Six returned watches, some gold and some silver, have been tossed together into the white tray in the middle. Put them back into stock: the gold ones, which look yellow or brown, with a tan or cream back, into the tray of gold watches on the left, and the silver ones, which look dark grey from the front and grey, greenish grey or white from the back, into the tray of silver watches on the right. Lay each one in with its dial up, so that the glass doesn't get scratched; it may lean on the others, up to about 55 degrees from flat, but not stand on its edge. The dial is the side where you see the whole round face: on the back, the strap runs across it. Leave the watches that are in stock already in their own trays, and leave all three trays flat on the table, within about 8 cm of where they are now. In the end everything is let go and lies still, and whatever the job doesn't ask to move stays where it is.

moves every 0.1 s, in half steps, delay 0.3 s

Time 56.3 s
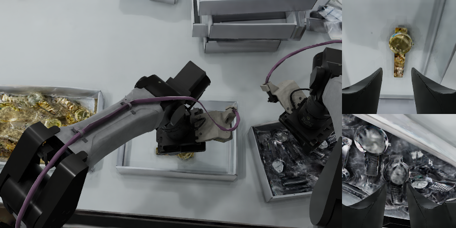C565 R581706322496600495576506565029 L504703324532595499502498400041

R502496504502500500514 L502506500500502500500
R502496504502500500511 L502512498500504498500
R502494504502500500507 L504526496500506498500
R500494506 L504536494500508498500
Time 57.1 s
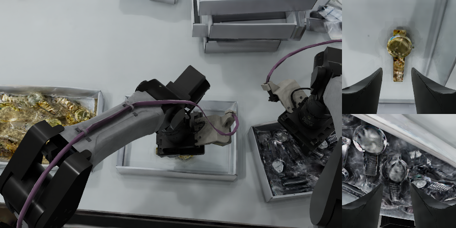C565 R582706323496600496576505565041 L504707324532595499500499400041

R502432506 L504510500
R500438504 L504506500
R500460498 L502504500
R500476498 L502504500
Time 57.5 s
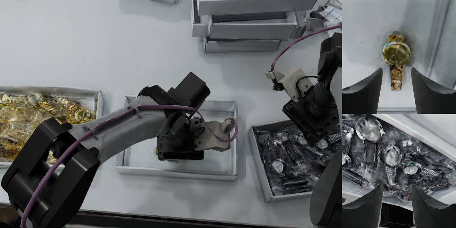C565 R583696325497600497576504565041 L504711323532595498498498400041

R498490494 L502504502
R498496494 L502504502
R498500494
R498500494
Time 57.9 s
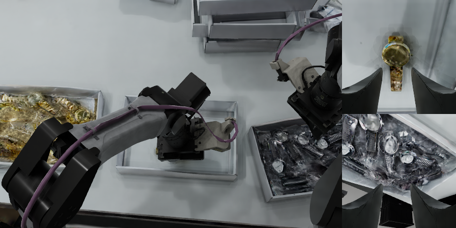C565 R583689326497600498576504565041 L504711323532595498498498400041

R498500494
R498500494
R500500496
hold
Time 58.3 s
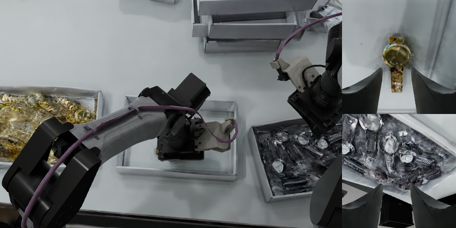C565 R583688326497600498576504565041 L504712323532595498498499400041

hold
hold
R496494496504508502500 L500500498498500498495
R492488494508518506500 L500500498498500498495
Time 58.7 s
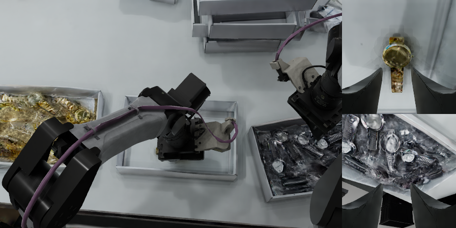C565 R583688326497600497576505565041 L504712323532595498498499400041

R481468485521542513500 L500500498498500498490
R472448476533564520500 L500500498498500500490
R460424466546584529500 L500500498498500500490
R452414463550596537500 L500500498500500500490
R446420463547594545500 L502498498500500500495
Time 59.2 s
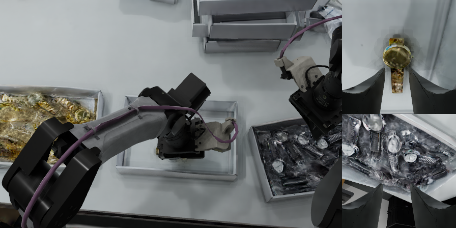C565 R582687325493600502582505557041 L504712323533595498497499400033

R442432465543590551500 L502494500500498500495
R448452473533570546500 L504478504500498500495
R457466479523552541500 L506462508500498500505
R469484488512532527500 L503432516500484500500
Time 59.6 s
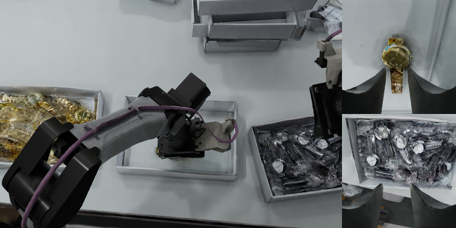C565 R578673320487593535598507518041 L504712323533595498497499400031

R479498491505520518500 L504404530506470498500
R484504495503510510500 L478390537508440500500
R490504495502506506500 L448382541510414503500
R492500494502504504500 L411388546512392505500
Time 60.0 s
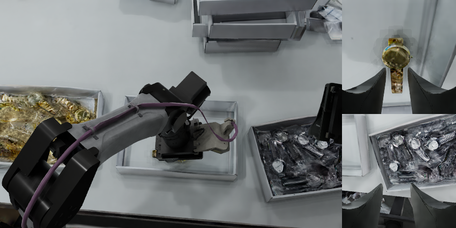C565 R574667317483585550597522495041 L503709321529596493499493400031

R494500494 L395398548516380507500
R494500494 L378418543515374509500
R496500496 L366436534513372511500
L357456527509372511500
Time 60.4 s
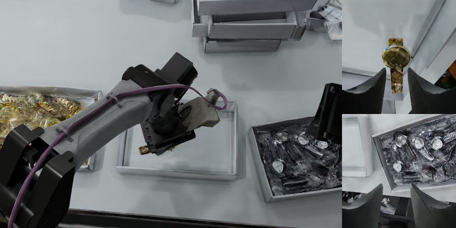C565 R573668317482584551597525493041 L492697323525597501537491408031

L355464521509372511500
L355470519511372511500
L355474517513372513500
L353478517515374513500
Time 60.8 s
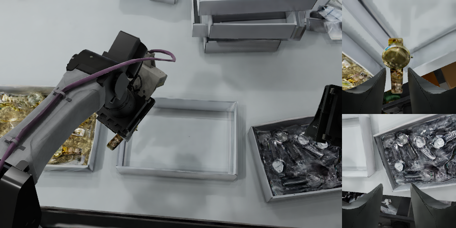C565 R572667316482584551596526492041 L470690326515598514585494448031

L353484515515374513500
L351488515517374515500
L353492519519374515500
L351502519519380517500
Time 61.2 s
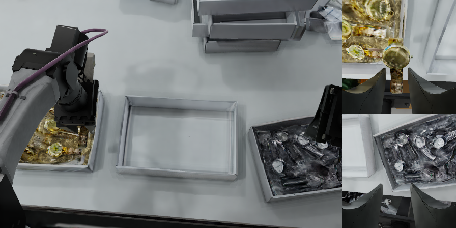C565 R572668316482584551596526492041 L448689327500598519599499510031

L349512515517386517500
L360538510511402515500
L372560506505418514500
L404572500501442512500
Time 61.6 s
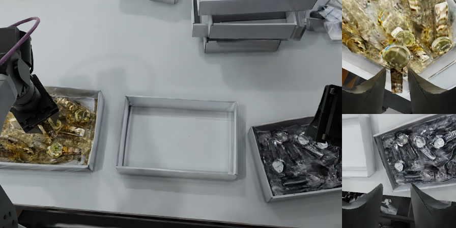C565 R572668316482584551596526492041 L426690328484597519575499566031

L430568496501458512500
L458548495499474512500
L470530494499484510500
L474512498501488512500
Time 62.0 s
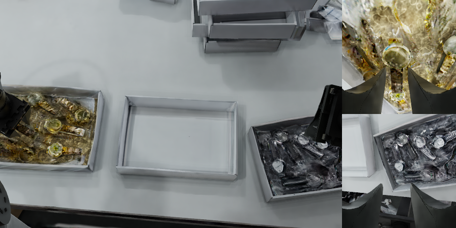C565 R572668316482584551596526492041 L409702330475596514544498590031

L474502498501490512500
L476498495499492510500
L476498495499492510500
L476498495499492510500
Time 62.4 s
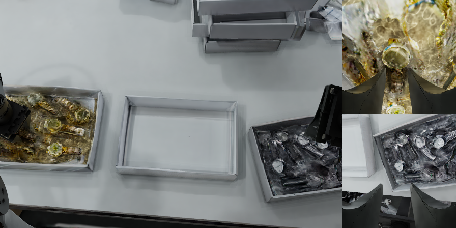C565 R572668317482584551596526492041 L408708330474596512539499592031

L476498495499492510500
L478498495499492510500
L484498497500494508500
L492498498
L496498498
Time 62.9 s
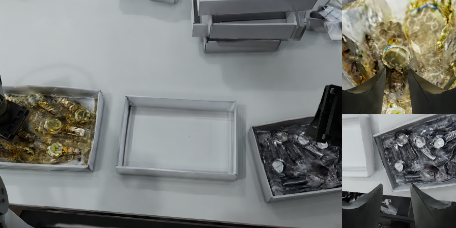C565 R572668317482584551596526492041 L407708329472595512537500593031

L496498498
L498498498
hold
L498498498
L498496498
hold
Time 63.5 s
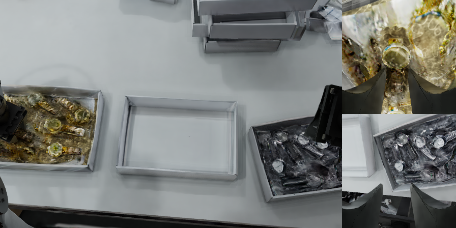C565 R572668317482584551596526492041 L405708329470595511536500593031

hold
hold
hold
hold
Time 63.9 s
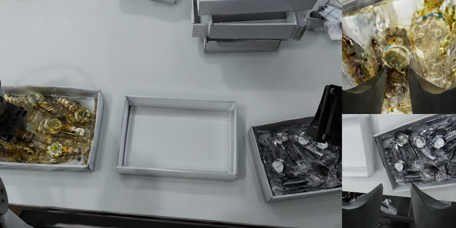C565 R572668317482584551596526492041 L405708329469594511535500594031

hold
L502498502500502498514
L504498502500502498511
L504496504500502498507
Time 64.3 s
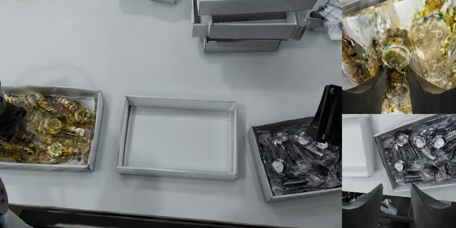C565 R572668317482584551596526492041 L405708329468594511535501594031

L504494506
L501480512
L499466518
L496438528506504500500
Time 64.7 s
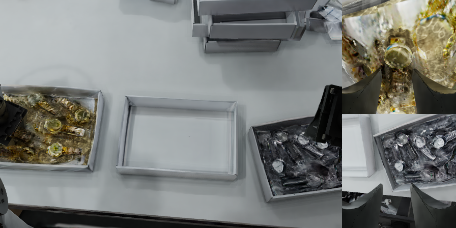C565 R572668317482584551596526492041 L405708328469594510535502594042

L492414537510506501500
L504394536514524497500
L518382531520542493500
L546380527525572486500
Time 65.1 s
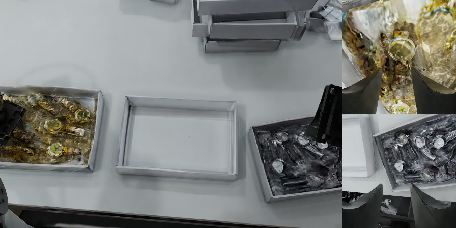C565 R572668317482584551596526492041 L405704327470595506535505594042

L570386524529594480500
L593396520531612480540
L609404519535622482540
L623410519541626485527
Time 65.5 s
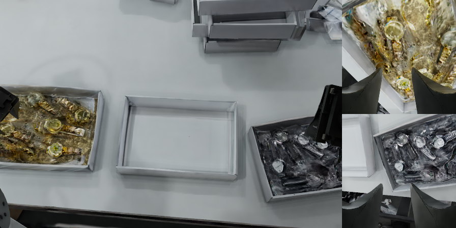C565 R572668317482584551596526492041 L407688328476596516552499585042

L625412516545626487506
L613422513544612491500
L601434512540598494500
L571456512528568494500
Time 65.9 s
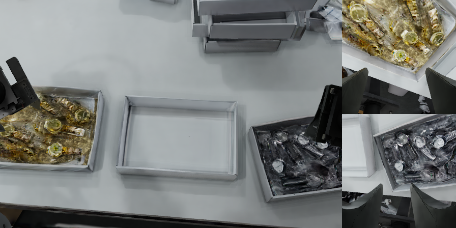C565 R572668317482584551596526492041 L420675328498593537588484545085

L547470511518542493500
L529480510512524493500
L525480513510518493500
L523482511508514496500
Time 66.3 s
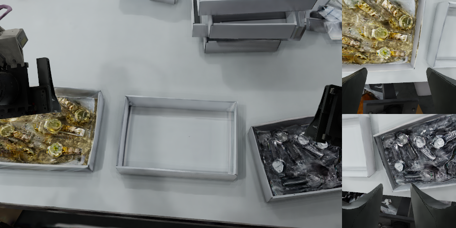C565 R572668317482584551596526492041 L431668329517586547598479503086

L521482511508512496500
L517482511508508496500
L511486509506506498500
L506492506
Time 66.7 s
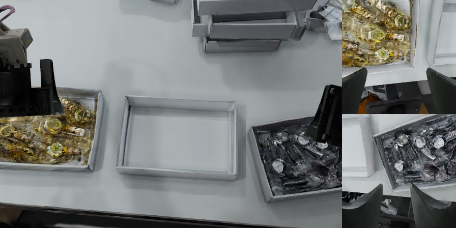C565 R572668317482584551596526492041 L433668330521585547597478497086

L502496504
hold
hold
hold
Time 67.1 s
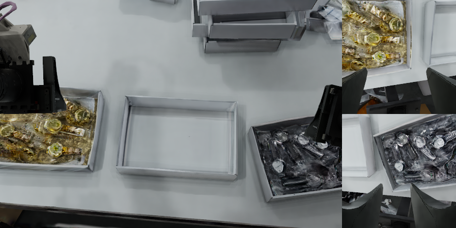C565 R572668317482584551596526492041 L435666331524584549597477493086

hold
hold
hold
hold
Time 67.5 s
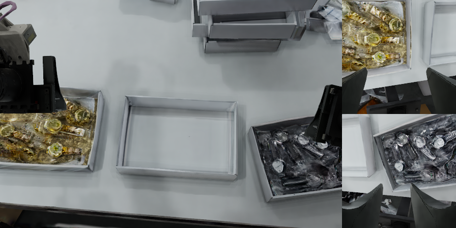C565 R572668317482584551596526492041 L435666331524584549597477492086

hold
hold
hold
hold
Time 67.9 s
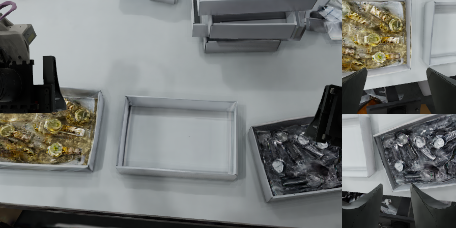C565 R572668317482584551596526492041 L435666331524584549597477492086

hold
hold
hold
hold
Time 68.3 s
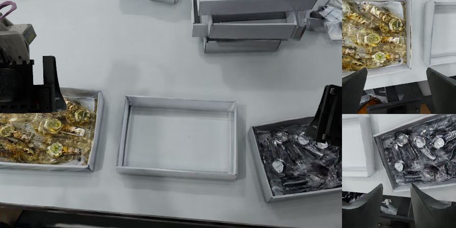C565 R572668317482584551596526492041 L435666331524584549597477492086

done
